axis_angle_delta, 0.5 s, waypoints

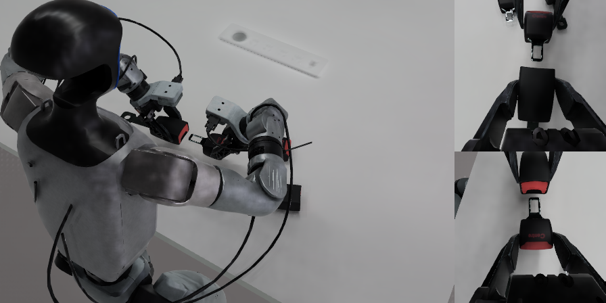R 279 -52 62, -11 62 -78, 99 16 -2, 51. L 261 56 66, 11 -61 -79, -98 -21 2, 51. Camera -339 -471 954, 53 34 -77, 54 -84 -1

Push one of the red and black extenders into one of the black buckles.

right position: -0.6 3.3 0.1; rotation: 0.49 -0.04 -0.87 1.2; gripper: 0.8
left gripper: 1.0
